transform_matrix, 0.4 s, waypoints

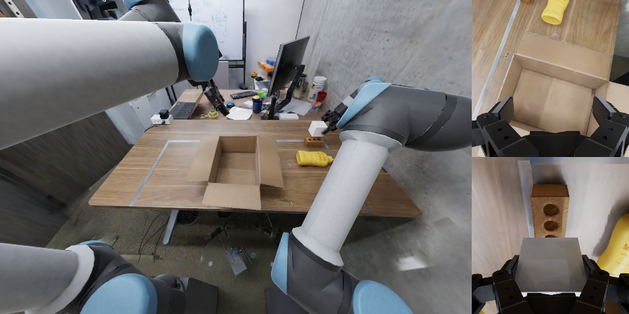R 744 -460 119, 0 50 -87, -100 0 0, 62. L 492 74 385, 13 -48 -87, -97 -25 0, 85. Camera 32 17 615, 69 3 -72, 2 -100 -2
right matrix: 0.002 -1.000 -0.004 0.744 -0.866 -0.003 0.500 -0.460 -0.500 0.003 -0.866 0.119; gripper: 0.062
left matrix: 0.218 -0.968 0.127 0.492 -0.838 -0.252 -0.483 0.074 0.500 -0.001 -0.866 0.385; gripper: 0.085

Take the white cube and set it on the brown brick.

right matrix: -0.001 -1.000 -0.003 0.744 -0.866 -0.001 0.499 -0.470 -0.499 0.003 -0.866 0.113; gripper: 0.022
left matrix: 0.218 -0.968 0.127 0.492 -0.838 -0.253 -0.483 0.074 0.499 -0.002 -0.866 0.385
